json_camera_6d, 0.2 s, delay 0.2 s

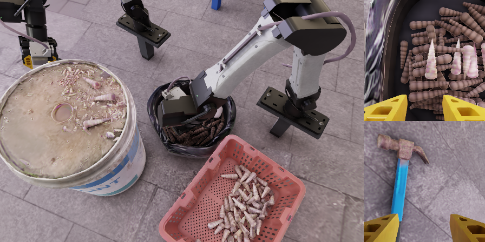R -477 -189 840, -21 80 56, -83 16 -54, 47. L 0 2 796, -24 15 96, 80 -53 28, 32. Camera 845, -1 -45 -89
{"right": {"position": [-0.477, -0.189, 0.840], "rotation": [0.520, 0.578, -0.629, -0.827, 0.157, -0.539], "gripper": 0.047}, "left": {"position": [0.000, 0.002, 0.796], "rotation": [-0.553, -0.833, -0.013, 0.797, -0.534, 0.283], "gripper": 0.032}}

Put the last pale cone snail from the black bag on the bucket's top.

{"right": {"position": [-0.477, -0.189, 0.840], "rotation": [0.520, 0.577, -0.630, -0.828, 0.157, -0.538], "gripper": 0.048}, "left": {"position": [-0.002, -0.009, 0.796], "rotation": [-0.524, -0.851, -0.035, 0.815, -0.513, 0.268], "gripper": 0.032}}
